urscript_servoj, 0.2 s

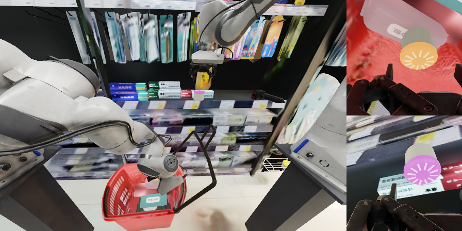R joints 37 0 13 -130 -25 135 81, 388 -185 127, 31 -7 -95, 25 97 1, 87. L joints -106 89 23 -84 -1 152 -131, 158 85 -424, 43 25 -87, -50 87 0, 88. Camera -306 2 268, 88 -3 -48, -2 -100 1
servoj([0.6516, 0.0023, 0.2353, -2.2650, -0.4295, 2.3525, 1.4170]) # right
rq_move(1) # right
servoj([-1.8422, 1.5506, 0.4035, -1.4615, -0.0119, 2.6519, -2.2908]) # left
rq_move(0) # left

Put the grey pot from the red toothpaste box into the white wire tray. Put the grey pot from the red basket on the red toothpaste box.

servoj([0.6451, 0.0664, 0.2240, -2.2437, -0.3855, 2.3683, 1.3728]) # right
rq_move(0) # right
servoj([-1.8124, 1.6239, 0.4029, -1.3885, -0.0123, 2.6615, -2.2915]) # left
rq_move(1) # left
